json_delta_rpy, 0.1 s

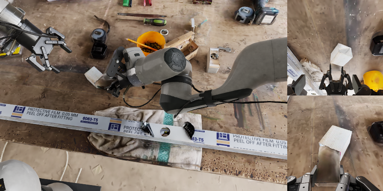R 449 220 22, 13 70 -71, 98 -19 -1, 45. L 458 361 139, -10 -57 -82, 98 -18 0, 89. Camera 77 7 698, 44 9 -89, 12 -99 -5

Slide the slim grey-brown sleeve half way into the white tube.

{"right": {"position": {"x": 1.6, "y": -1.3, "z": 0.1}, "rotation": {"roll": 0.1, "pitch": -0.1, "yaw": -1.1}, "grip": 0.05}}
